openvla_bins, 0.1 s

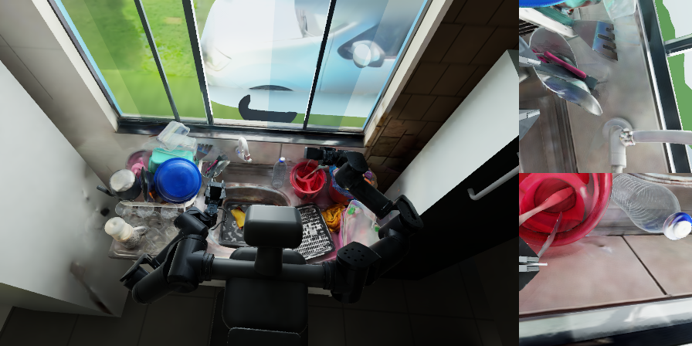R 265 -79 1313, -28 -7 96, 12 -99 -4, 3. L -199 47 1310, 1 -64 77, 97 18 15, 42. Camera 1385, 1 -53 -85

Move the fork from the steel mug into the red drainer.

127 131 132 127 128 128 0 128 121 124 126 125 133 101
